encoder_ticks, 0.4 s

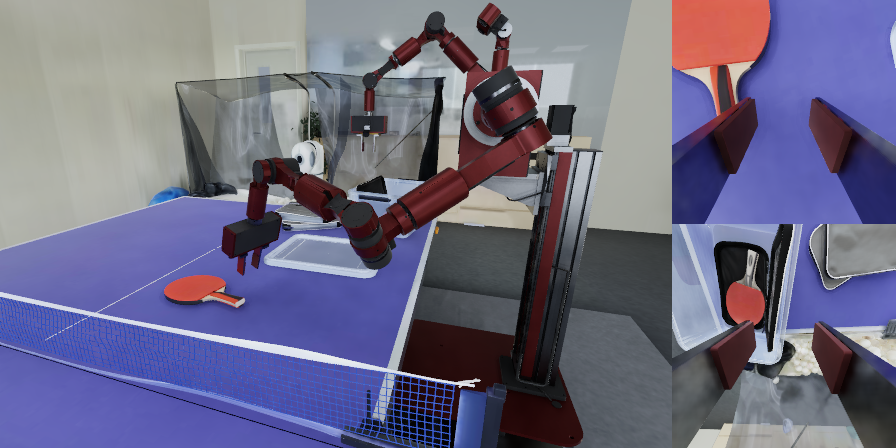R joints 44 93 -79 -82 -8 -53 109, 484 -406 334, -1 -1 -100, 100 -7 0, 48. L joints 34 62 -41 -73 -52 82 -13, 614 439 81, 29 -14 -95, -32 -95 4, 42. Camera 89 1238 482, 31 -91 -29, -95 -32 0
2554,3112,1153,1119,1960,1440,3285,48,2435,2759,1583,1213,1452,2985,1901,42

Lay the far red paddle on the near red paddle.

2552,3114,1155,1117,1961,1444,3287,46,2472,2691,1554,1191,1480,2988,1860,41
